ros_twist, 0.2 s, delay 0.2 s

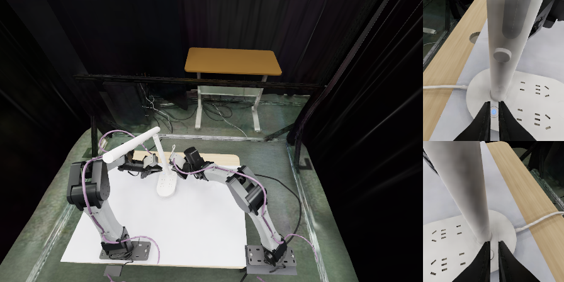R 371 158 81, 23 80 -55, 96 -27 -1, 7. L 363 232 84, 19 -80 -56, -97 -25 3, 7. Camera -87 -34 904, 62 0 -78, 3 -100 3

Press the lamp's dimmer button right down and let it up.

right_twist: {linear: {x: 0.003, y: -0.001, z: -0.001}, angular: {x: 0.00, y: 0.00, z: 0.00}}
right_gripper: {position: 0.007}
left_twist: {linear: {x: 0.002, y: 0.001, z: 0.005}, angular: {x: 0.00, y: -0.04, z: 0.00}}
left_gripper: {position: 0.007}
